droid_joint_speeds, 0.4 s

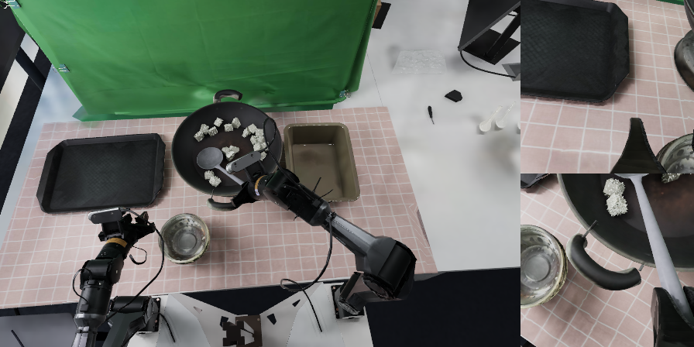R joints 49 84 -84 -6 63 20, 265 -29 254, 40 32 -86, 52 -85 -8, 15. L joints -3 37 -29 0 33 -10, 228 288 191, 79 -3 -61, 6 -99 13, 40. Camera -94 -42 1026, 46 -2 -89, -6 -100 -1

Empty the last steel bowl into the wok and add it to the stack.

[-0.92, -0.18, 0.72, 1.25, -0.61, -2.02, 1.00, -0.03, 0.00, 0.00, 0.05, 0.00, -0.05, 0.59]
